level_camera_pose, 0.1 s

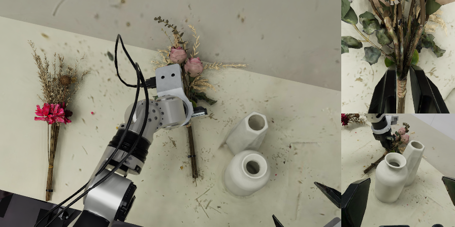R 204 659 66, -50 35 79, 78 -21 59, 82. L 30 815 280, 21 91 36, 96 -27 12, 12. Camera 844, 0 95 31, 100 0 0
R551665266450535579578479559082 L508704320521591536596473512012

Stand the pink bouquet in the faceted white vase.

L508702320523590537595471510000
